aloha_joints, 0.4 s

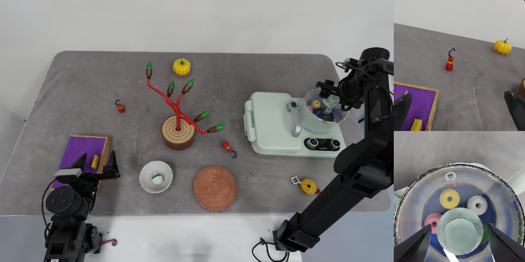R joints -26 114 112 -61 -4 0, 443 -503 179, 37 -16 -91, -41 -91 0, 56. L joints -1 2 0 -8 4 -13, 243 288 132, 98 -5 -19, -1 -97 22, 91. Camera 0 6 770, 46 -4 -89, -1 -100 4
[-0.024, 0.030, -0.001, -0.139, 0.066, -0.226, 0.99, -0.447, 1.991, 1.955, -1.064, -0.067, 0.004, 0.62]

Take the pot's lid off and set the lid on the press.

[-0.024, 0.030, -0.001, -0.139, 0.066, -0.226, 0.99, -0.449, 1.994, 1.952, -1.059, -0.066, 0.006, 0.15]
